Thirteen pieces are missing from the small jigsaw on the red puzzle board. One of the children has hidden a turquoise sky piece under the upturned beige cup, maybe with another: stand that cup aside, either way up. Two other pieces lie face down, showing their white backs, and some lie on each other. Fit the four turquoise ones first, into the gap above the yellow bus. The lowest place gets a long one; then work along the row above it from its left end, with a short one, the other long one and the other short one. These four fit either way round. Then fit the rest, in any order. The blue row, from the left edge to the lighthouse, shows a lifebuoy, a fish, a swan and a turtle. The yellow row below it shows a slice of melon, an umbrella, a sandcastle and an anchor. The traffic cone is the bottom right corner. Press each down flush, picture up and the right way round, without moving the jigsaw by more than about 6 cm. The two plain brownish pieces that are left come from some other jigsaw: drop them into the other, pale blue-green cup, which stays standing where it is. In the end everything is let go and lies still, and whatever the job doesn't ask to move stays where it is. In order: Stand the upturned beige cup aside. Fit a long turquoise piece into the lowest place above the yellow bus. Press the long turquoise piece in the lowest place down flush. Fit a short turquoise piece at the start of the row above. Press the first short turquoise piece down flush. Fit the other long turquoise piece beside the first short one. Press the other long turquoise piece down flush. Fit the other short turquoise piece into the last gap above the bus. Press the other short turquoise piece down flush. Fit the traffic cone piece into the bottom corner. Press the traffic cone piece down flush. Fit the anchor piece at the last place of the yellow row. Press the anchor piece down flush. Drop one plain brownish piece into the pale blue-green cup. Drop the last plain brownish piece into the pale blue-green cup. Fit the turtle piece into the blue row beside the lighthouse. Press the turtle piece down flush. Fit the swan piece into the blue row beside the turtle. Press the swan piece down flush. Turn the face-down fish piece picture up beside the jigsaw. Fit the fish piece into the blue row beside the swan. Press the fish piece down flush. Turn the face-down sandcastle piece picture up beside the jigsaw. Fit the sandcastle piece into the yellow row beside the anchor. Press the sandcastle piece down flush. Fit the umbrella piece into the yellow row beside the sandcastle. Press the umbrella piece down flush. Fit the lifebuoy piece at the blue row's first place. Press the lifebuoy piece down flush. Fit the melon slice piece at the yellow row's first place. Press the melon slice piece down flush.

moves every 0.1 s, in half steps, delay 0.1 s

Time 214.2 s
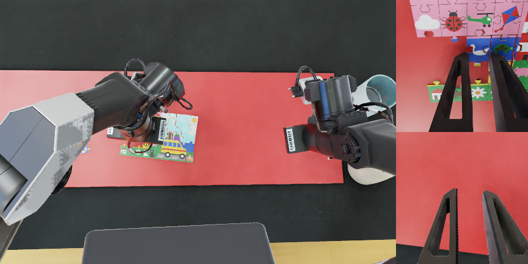C578 R566694289495597525598500520020 L487709289501600501599499489017

L502494502
L502496502
L502496502
L502496502
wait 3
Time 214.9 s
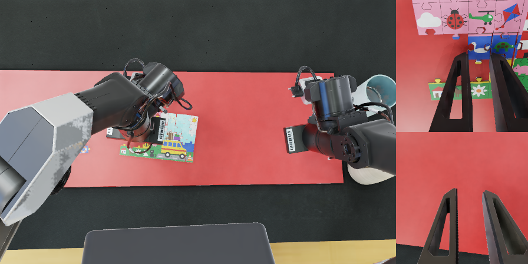C578 R566694289495597525598500520020 L487709289501600501599499489017

hold
hold
L500500510500500500489
L500500520500500500489
L499506514
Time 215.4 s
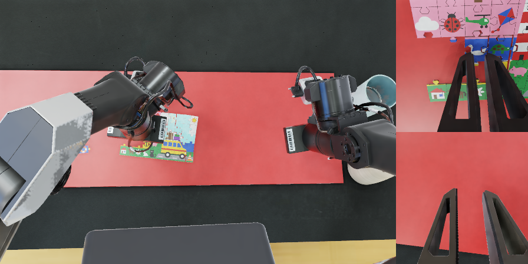C578 R566694289495597525598500520020 L487708290502600502599498489006

L494518501495500503500
L495522493495500503500
L495520493495500503500
L497512495
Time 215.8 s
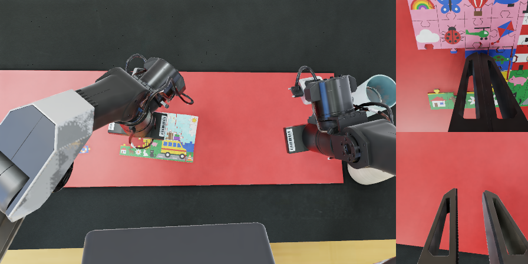C578 R566694289495597525598500520020 L487709291501600502599499488002

L497508497
L498506500
L498502500
hold
L498504500
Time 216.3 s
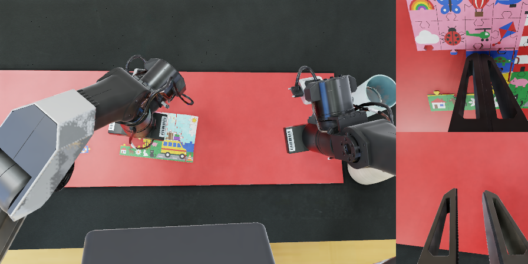C578 R566694289495597525598500520020 L487710291501600501599499488002

L498504500
L498504500
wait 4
L499494504502500498500
L501486506505498497500
L503464513508498493500
L506444518510498492500
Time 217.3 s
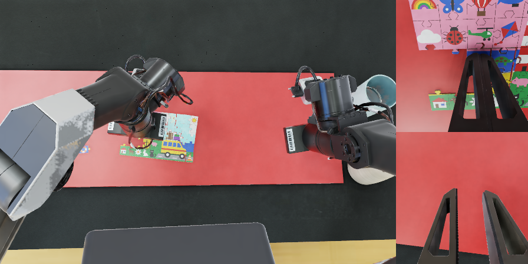C578 R566694289495597525598500520020 L487709291501600501599499489002

L493452515509498494500
L479470510507496495500
L430486501500490500500
L391488501498486502500
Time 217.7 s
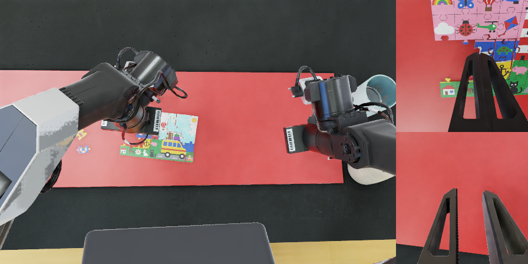C578 R566694289495597525598500520020 L483704293504600504600497491002

L365486502498480502500
L362482503500478500500
L369484501500480502500
L377488500500482502500
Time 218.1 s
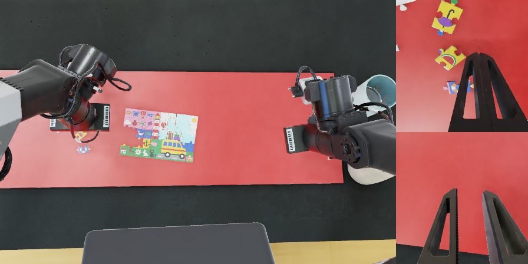C578 R566694289495597525598500520020 L458705292500600501600500503002

L422500502500488500500
L461514502502492498500
L492516500
L498512498
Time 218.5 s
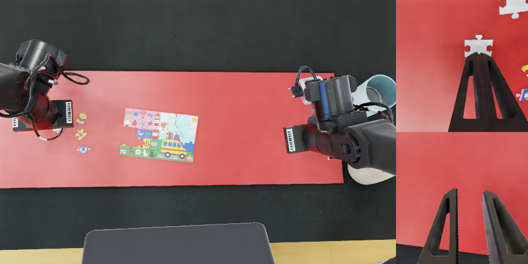C578 R566694289495597525598500520020 L444706293500600501599500510002

L502504500
hold
L504496501
L503496503
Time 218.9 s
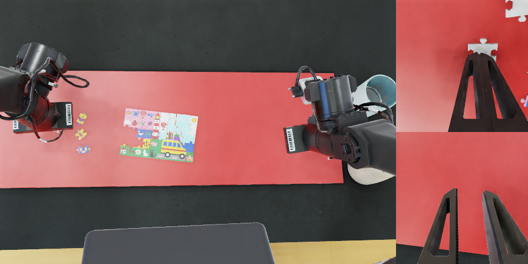C578 R566694289495597525598500520020 L444708292500600500599500510002

L503496503
L504496501
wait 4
L500482502504500501540
L498466502508500502540
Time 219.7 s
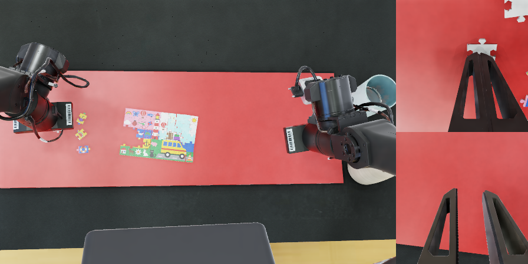C578 R566694289495597525598500520020 L444708292500600501599500510009

L495440503528504502540
L493426505546506504540
L491408502558508504540
L491398502565508504530
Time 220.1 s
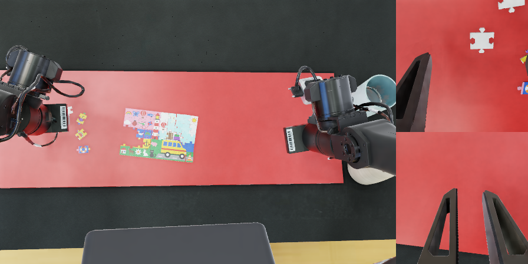C578 R566694289495597525598500520020 L443698293498598522600500508072

L490400500565508502514
L490406500562508499500
L493434496541504499500
L495460495523500499500
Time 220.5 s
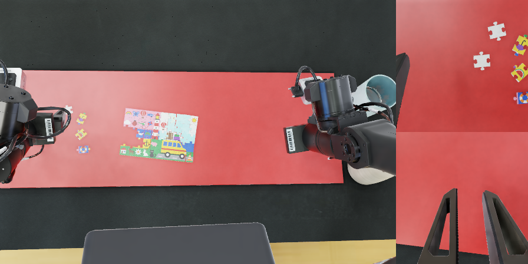C578 R566694289495597525598500520020 L441681294499581559600500502094

L498482500510500500500
L498496498
hold
hold
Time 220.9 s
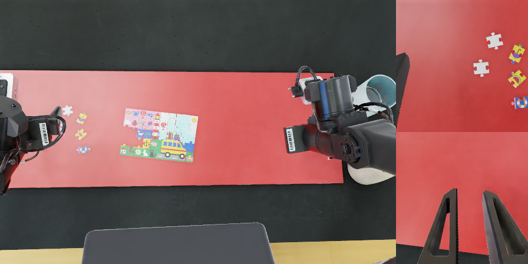C578 R566694289495597525598500520020 L441677294499576565600499502094

hold
hold
L500506500494500501460
L502514500490500500460
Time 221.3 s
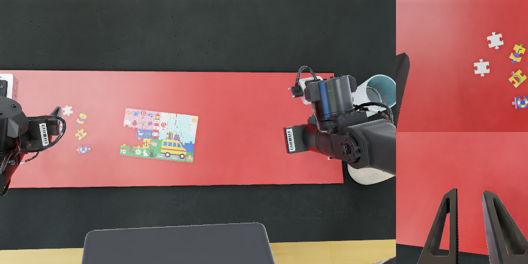C578 R566694289495597525598500520020 L441677294499576564600500502087

L506542501469496500460
L509572498451492498480
L508594500441492498492
L509604498435492498500
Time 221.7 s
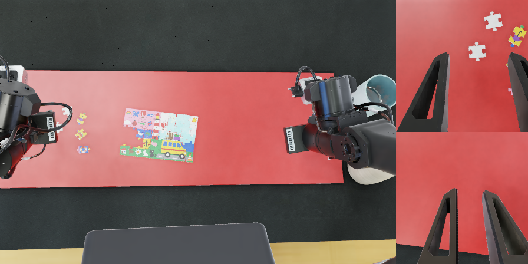C578 R566694289495597525598500520020 L443685293500588547600498504041

L507606497435492498500
L507608497439492497500
L502582498457494499500
L498554498475496501500
